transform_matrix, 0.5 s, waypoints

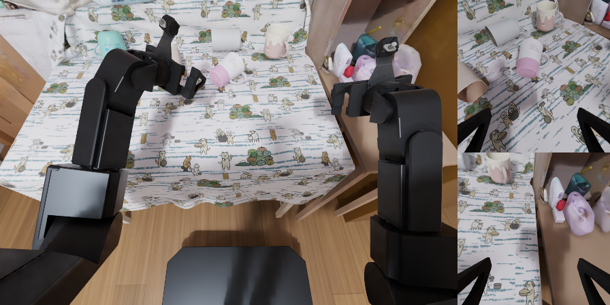R 578 -274 169, 82 -10 -56, -1 -99 16, 99. L 649 132 169, 68 -46 -57, -58 -81 -3, 99. Base. Camera 218 27 515, 49 0 -87, -1 -100 -1
right matrix: 0.567 -0.010 0.823 0.578 0.129 -0.987 -0.101 -0.274 0.813 0.163 -0.558 0.169; gripper: 0.099
left matrix: 0.451 -0.582 0.677 0.649 -0.355 -0.813 -0.462 0.132 0.819 -0.032 -0.573 0.169; gripper: 0.099
base: 0.000 0.000 0.000

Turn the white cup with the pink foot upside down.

right matrix: 0.575 -0.011 0.818 0.578 0.126 -0.987 -0.102 -0.274 0.808 0.162 -0.566 0.169
left matrix: 0.449 -0.572 0.687 0.649 -0.352 -0.819 -0.453 0.133 0.821 -0.039 -0.569 0.169
base: 0.025 -0.005 0.000
